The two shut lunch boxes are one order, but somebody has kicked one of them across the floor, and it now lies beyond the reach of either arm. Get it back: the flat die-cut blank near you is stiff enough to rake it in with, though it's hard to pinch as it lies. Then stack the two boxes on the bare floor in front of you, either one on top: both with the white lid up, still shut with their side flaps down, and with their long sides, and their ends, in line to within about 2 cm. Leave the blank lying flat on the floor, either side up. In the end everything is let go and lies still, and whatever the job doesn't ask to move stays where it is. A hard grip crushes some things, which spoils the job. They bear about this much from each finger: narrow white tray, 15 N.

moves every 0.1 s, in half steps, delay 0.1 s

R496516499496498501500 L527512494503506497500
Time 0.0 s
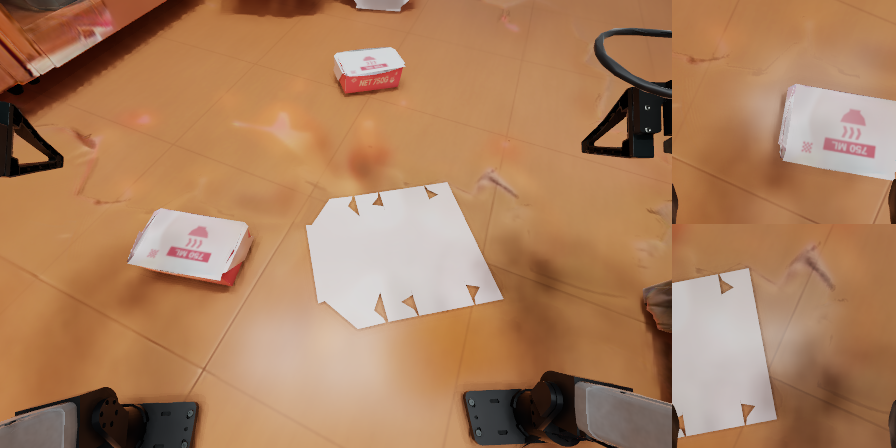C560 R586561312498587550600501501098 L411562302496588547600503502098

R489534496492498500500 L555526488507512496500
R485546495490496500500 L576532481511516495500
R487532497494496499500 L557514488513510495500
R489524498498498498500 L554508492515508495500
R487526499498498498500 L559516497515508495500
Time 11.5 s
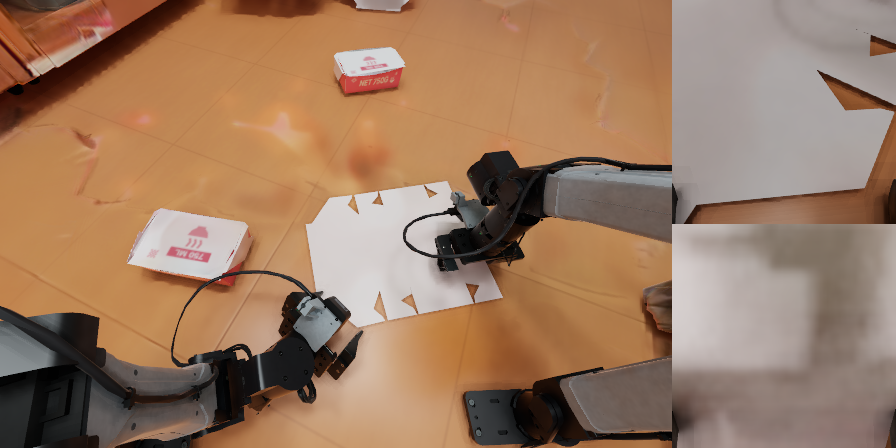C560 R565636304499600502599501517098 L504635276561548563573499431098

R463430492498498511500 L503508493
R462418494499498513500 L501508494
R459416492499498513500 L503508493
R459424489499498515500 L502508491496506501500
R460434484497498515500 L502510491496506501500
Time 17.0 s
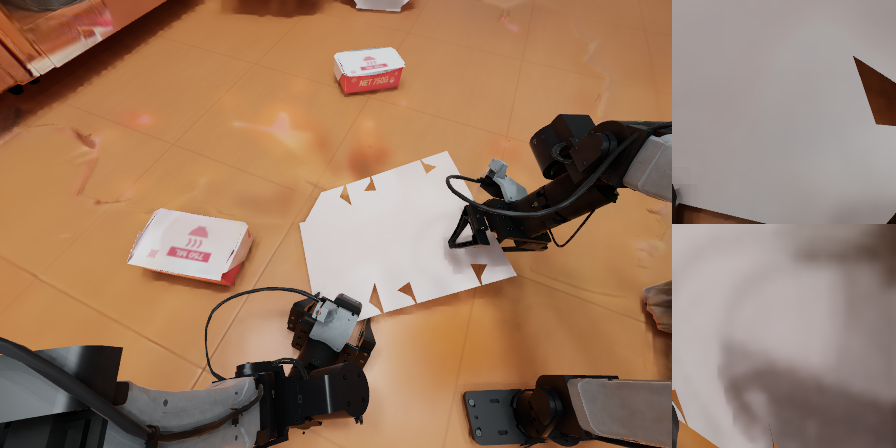C560 R562614305458590507590542508099 L506635279534548581591504459099

R553506529520512526500 L510512500492502492500
R551512526516512527500 L510512498492502492500
R548518524512510528500 L510512498492502492500
R547526518508510529500 L510512500492502492500
R545528517506508529500 L510512500492502492500
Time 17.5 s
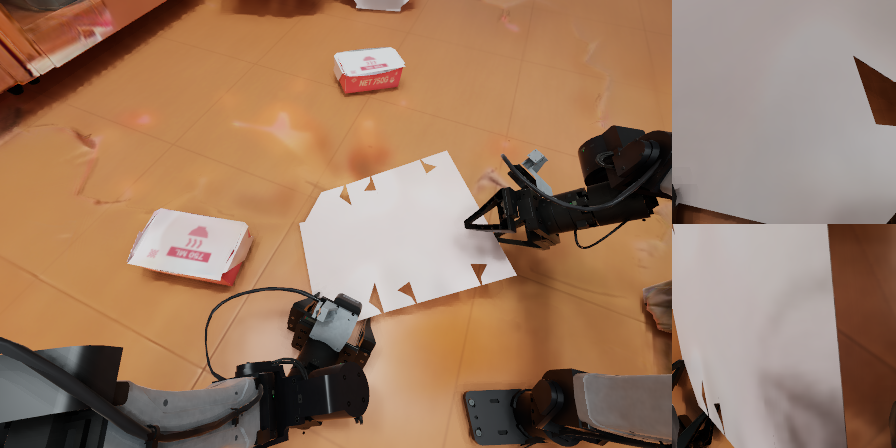C560 R566611311434572520575566506099 L506635279534548581591504459099

R544526513505508532500 L510512498492502492500
R541526511505506532500 L510512498492502492500
R539524512503504532500 L510512500492502492500
R537520512503504532500 L510512500492502492500
R535520509501502534500 L510512500492502492500
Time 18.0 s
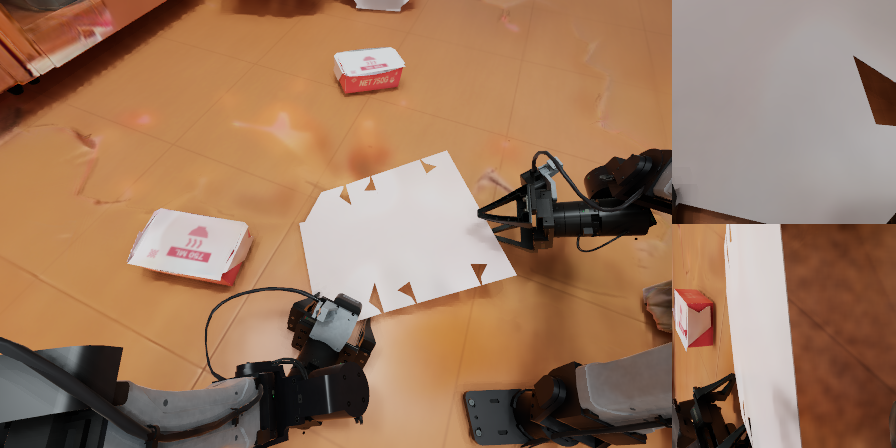C560 R570612316416548527551586504099 L506635279534548581591504459099

R533522503499502535500 L510512498492502492500
R527522500497500533500 L510512498492502492500
R520520496497500531500 L510512498492502492500
R498520492496498519500 L510512500492502492500
R483522489496496509500 L510512500492502492500
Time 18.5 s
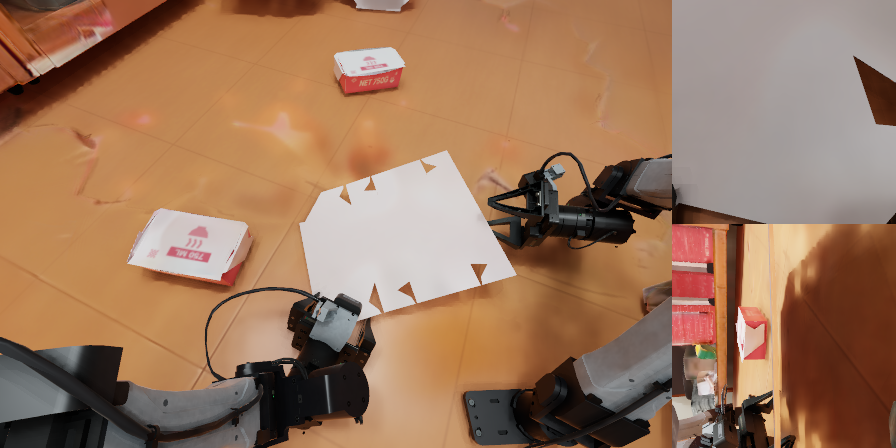C560 R572613321408522531524597504099 L506635279534548581591504459099

R481524486496494499500 L510512500492502492500
R478532482493492495500 L510512500492502492500
R484536481492492490500 L510512498492502492500
R490536484493494487500 L510512498492502492500
R495534485493494485500 L510512498492502493500
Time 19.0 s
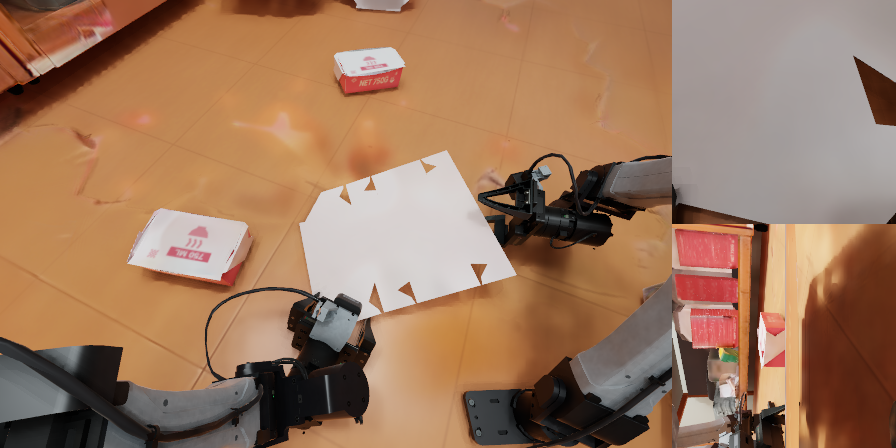C560 R566613322406515531518598505099 L506635279534548581591504459099

R497532486494496483500 L510512498492502492500
R499530488494496483500 L510512500492502492500
R499532488494496483500 L512512499492502492500
R504534489496496482500 L512512497492502492500
R510534488496496482500 L510512498492502492500
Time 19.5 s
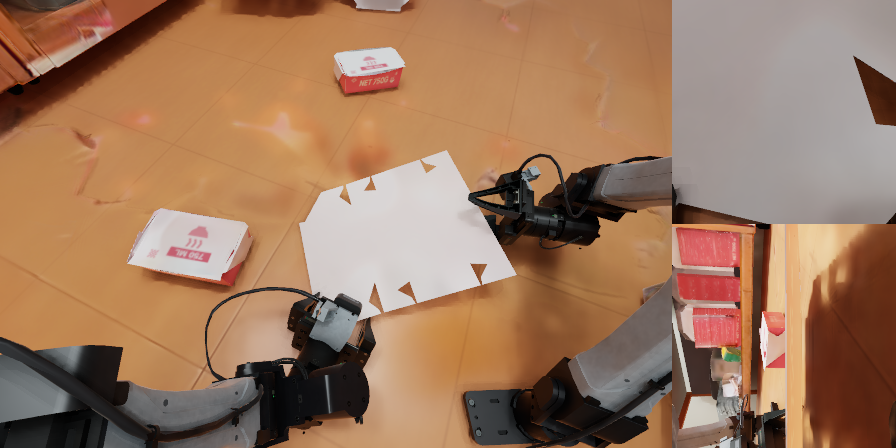C560 R562613322406514530517599504099 L506635279534548581591504460099

R513532487496496480500 L510512498492504492500
R515530484496498480500 L510512498492504492500
R515530484496496480500 L510512498492504492500
R515530484496496480500 L510512498492504492500
R515530484496496480500 L510512498492504492500
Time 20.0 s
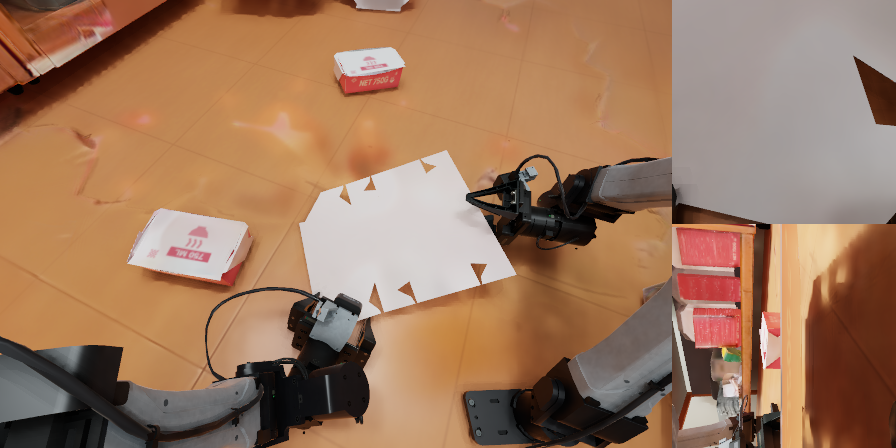C560 R562614322406515531517598505099 L506635279534548581591504460099

R511528485494496483500 L510512498492504492500
R512526487497496484500 L510512498492504492500
R508520490495496487500 L510512498492504492500
R505516493498496490500 L510512498492504492500
R501510496499498494500 L510512498492504492500
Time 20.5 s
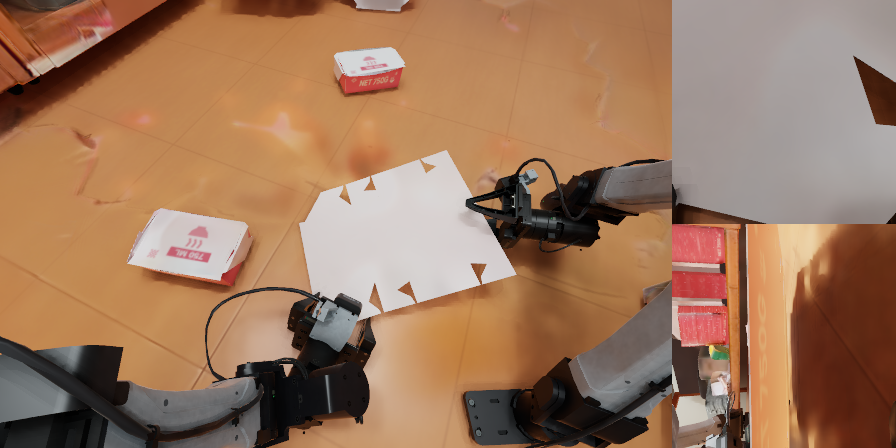C560 R563617321407522529523597503099 L506635279534548581591504460099

R500504498 L510512498492504492500
L510512498492504492500
L510512498492504492500
L510512498492504492500
L510512498492504492500
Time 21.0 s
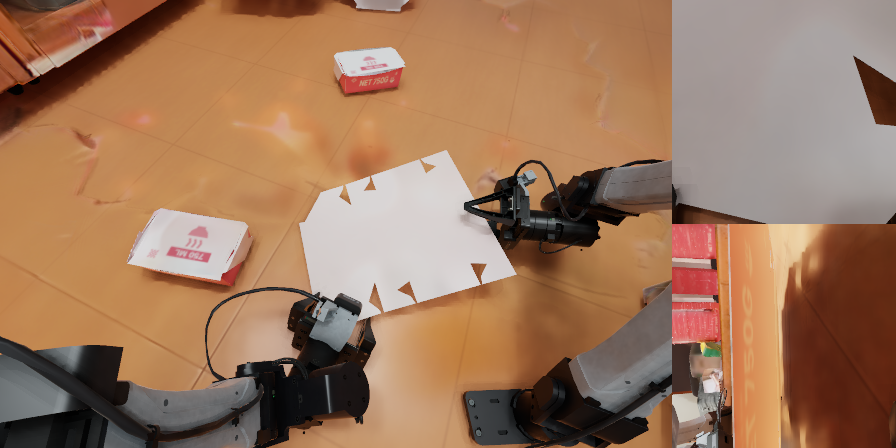C560 R563618320407523528525597504099 L506635279534548581591504460099

L510512498492504492500
R493486514500496498460 L510512498492504492500
R488474529501492494460 L510512498492504492500
R490474529503492493460 L510512498492504492500
R490480521501492496460 L510512498492504492500
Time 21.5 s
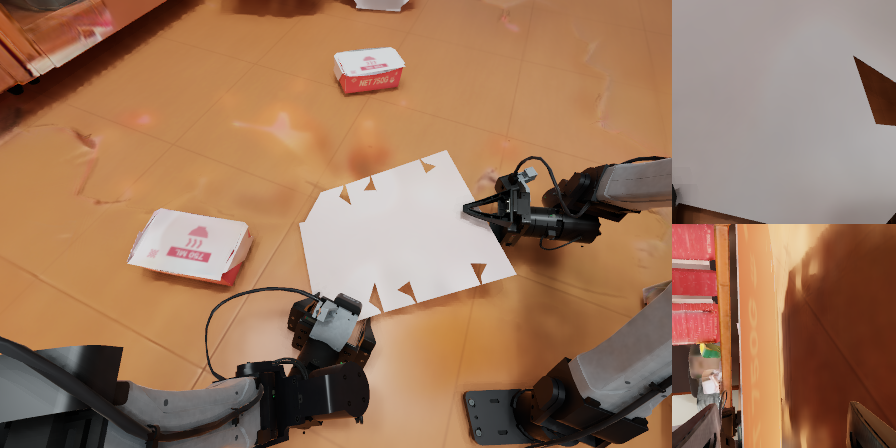C560 R563615324407525528527596506050 L506635279534548581591503460099

R493492504496496499460 L510512498492504493500
R494498499494496499470 L510512498492504492500
R494500499496496499484 L510512498492504492500
R494500499 L510512498492504492500
R494502499 L501502477492504493500
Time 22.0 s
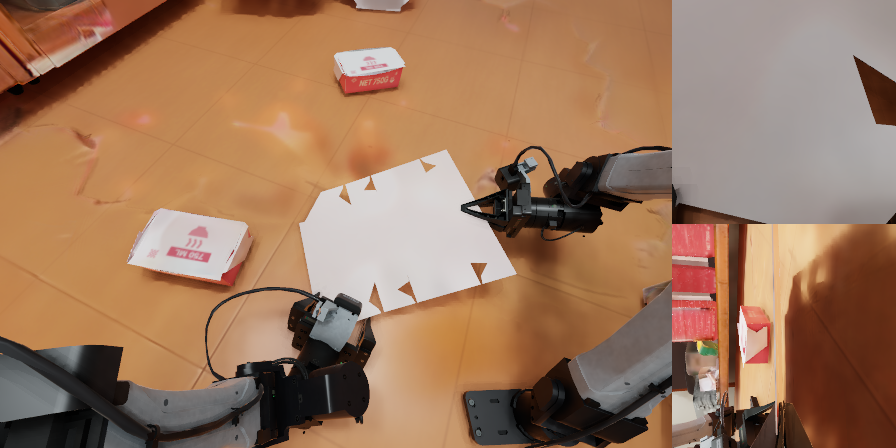C560 R563614324407525527527596505001 L506635279534548581592503460098

R496504499 L491492457492504493500
R497504497 L480472445488500490500
R500506498 L475452440487496488500
R500490500499504496500 L475420460484486485500
R500472502502510491500 L479392480483476477500
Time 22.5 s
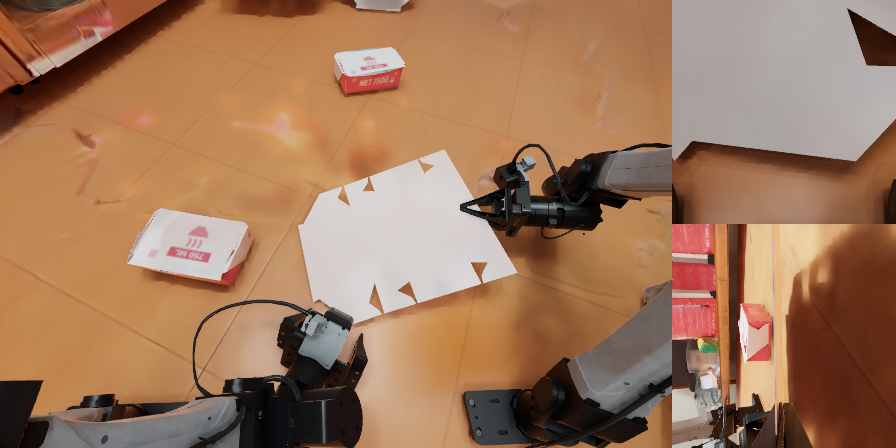C560 R562614324407526525527596503001 L501633269534557575591499459098

R501446504505518485500 L480378492480470474500
R502422510508526480500 L478376494478468474500
R505396523511538477500 L462394502477468478500
R505380532509548477500 L449406511477470480500
R505364544523556483500 L434418527477470478500
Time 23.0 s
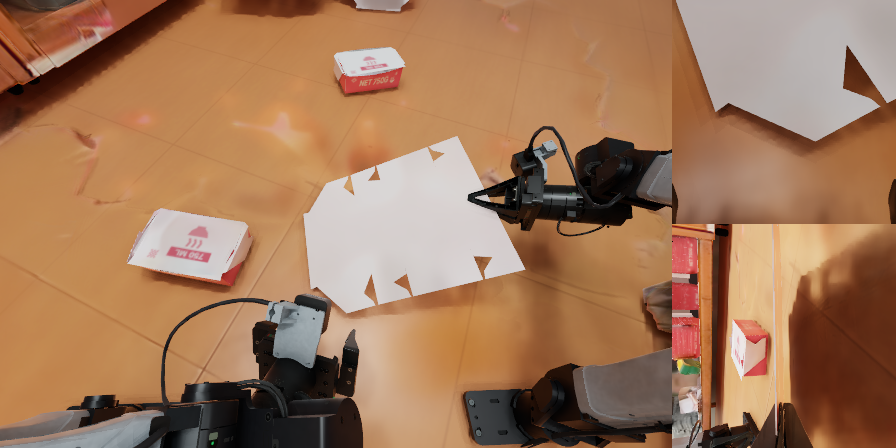C560 R561599323416538539542591502001 L495614267527567569596482479098

R506352554536560488500 L429422540476470476500
R507366560551556491500 L428422546478470474500
R508378564564550492500 L434422545480474474500
R510396563576540492500 L438422546479476472500
R511402561585534488500 L440422546479480472500
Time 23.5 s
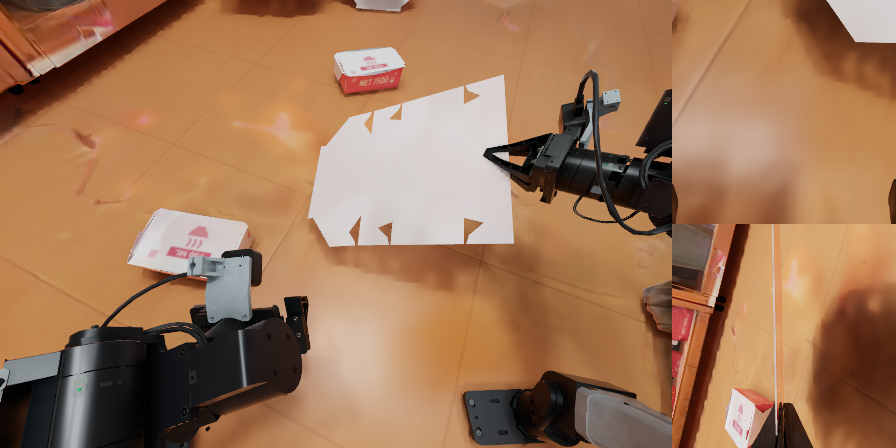C560 R559578328436532570554584511001 L476604275518578559596472509098

R512404555592528482500 L443424547482482473500
R509396549599524476500 L444428545484486473500
R507396541604520469500 L446436544484488475500
R506402538604518461500 L449440546486490474500
R505418532600516453500 L451446548489492476500
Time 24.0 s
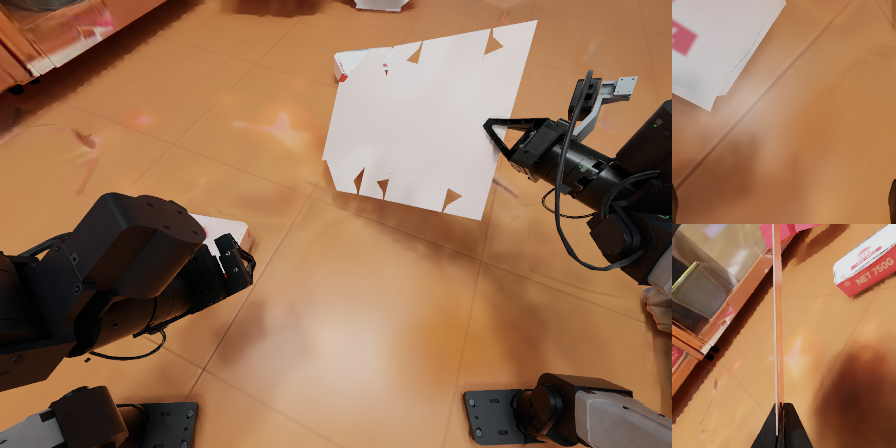C560 R558572336447507585568564537001 L459597283516588544585465540098

R504424526599516448500 L453452549491494475500
R502428520596514442500 L454462551493494477500
R501432514591512437500 L452468553493494479500
R500436510585510430500 L451472558496494480500
R498440509578508428500 L448476561498494482500
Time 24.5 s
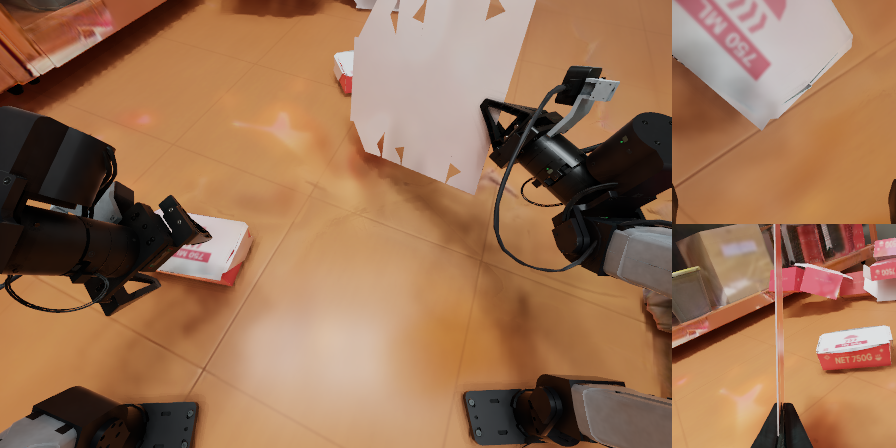C560 R557570342450490586584519551001 L445596289521594527570466563098

R494444510573506423500 L446484561500494484500
R492444512571504421500 L444490561500492484500
R490450512566500418500 L440496562499492486500
R489466515560498417500 L436500565499492488500
R491484516551494415500 L434504565500490490500
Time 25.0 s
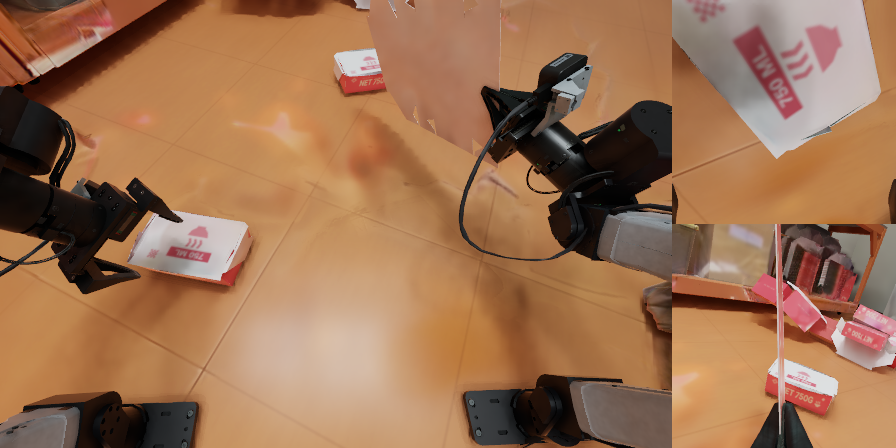C560 R556567346446488583580463547001 L433599296531594513552472580098

R491498516545492414500 L432510562500490492500
R491510516538488414500 L429512560498488492500
R494518518535486415500 L425514561496488493500
R498528519531482416500 L423516560494488493500
R500536518526478414500 L423518558494488493500
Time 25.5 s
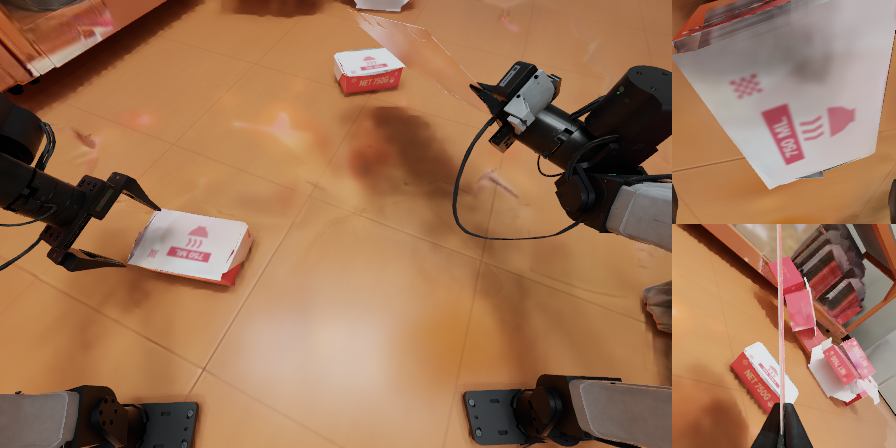C560 R553571349436504577545421541001 L420605304541591502535482592098

R501542516524476421500 L422520554492486493500
R501544512521474426500 L421522550490486494500
R500542510517476437500 L420524548489486494500
R502536508513478446500 L422524544488484492500
R501518504513484464500 L446514532495492497500
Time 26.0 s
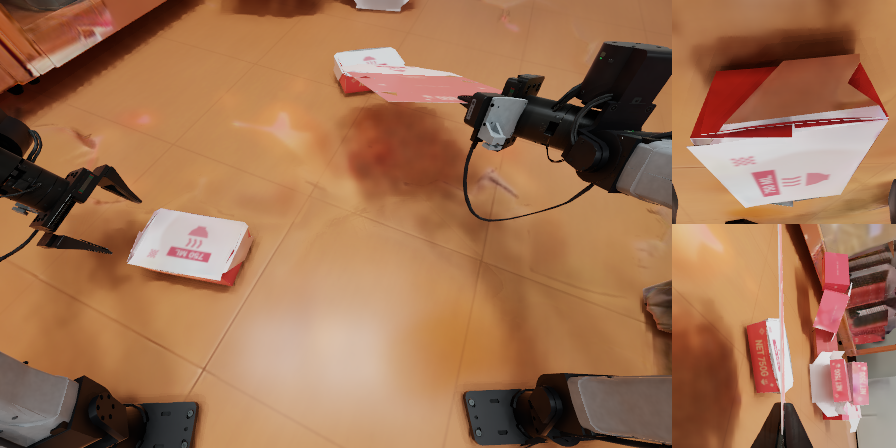C560 R553580352433528569501408539001 L406612312550586495519495598098

R503504503512490481500 L467502519
R505494505510494492500 L484492512508504507500
R506486509512498497500 L485490514512506508500
R505482511510498500500 L485492518512506510500
R503480512513498501500 L483494518515506511500
